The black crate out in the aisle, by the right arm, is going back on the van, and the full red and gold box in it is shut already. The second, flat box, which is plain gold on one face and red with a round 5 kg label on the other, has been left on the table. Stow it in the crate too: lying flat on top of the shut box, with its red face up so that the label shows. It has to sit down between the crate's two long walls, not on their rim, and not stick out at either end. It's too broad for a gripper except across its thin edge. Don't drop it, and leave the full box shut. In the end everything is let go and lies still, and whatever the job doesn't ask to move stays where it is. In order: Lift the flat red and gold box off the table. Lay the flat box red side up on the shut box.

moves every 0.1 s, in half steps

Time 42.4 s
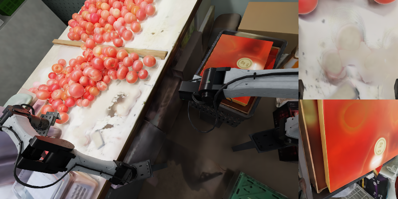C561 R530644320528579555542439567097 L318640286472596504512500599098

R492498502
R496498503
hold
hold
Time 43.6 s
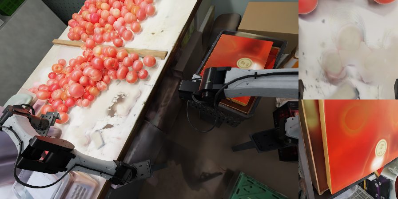C561 R529644320526579555543439567097 L318640286472596504512500599098

hold
hold
hold
hold
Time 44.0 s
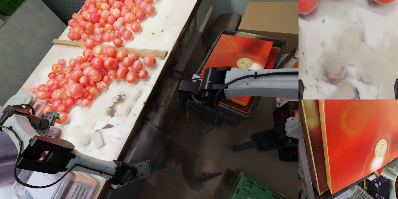C561 R529644320526579555543439567097 L318640286472596504512500599098

done
